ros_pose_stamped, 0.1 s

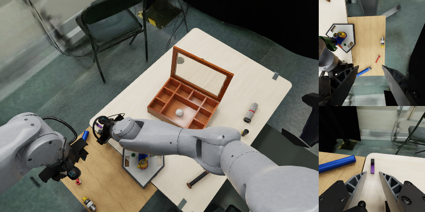R 535 18 14, 63 33 -70, 46 -89 0, 29. L 357 132 219, 1 -3 -100, -31 95 -3, 56. Camera 91 -19 902, 41 -23 -88, -48 -88 0
right_pose: {position: {x: 0.5354, y: 0.0182, z: 0.0140}, orientation: {x: -0.896, y: -0.217, z: -0.376, w: 0.092}}
right_gripper: {position: 0.0287}
left_pose: {position: {x: 0.3568, y: 0.1318, z: 0.2188}, orientation: {x: -0.159, y: 0.987, z: -0.014, w: 0.001}}
left_gripper: {position: 0.0559}

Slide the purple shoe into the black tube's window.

right_pose: {position: {x: 0.5384, y: 0.0208, z: 0.0102}, orientation: {x: -0.896, y: -0.217, z: -0.376, w: 0.093}}
right_gripper: {position: 0.0290}
left_pose: {position: {x: 0.3568, y: 0.1317, z: 0.2191}, orientation: {x: -0.159, y: 0.987, z: -0.014, w: 0.002}}
left_gripper: {position: 0.0574}
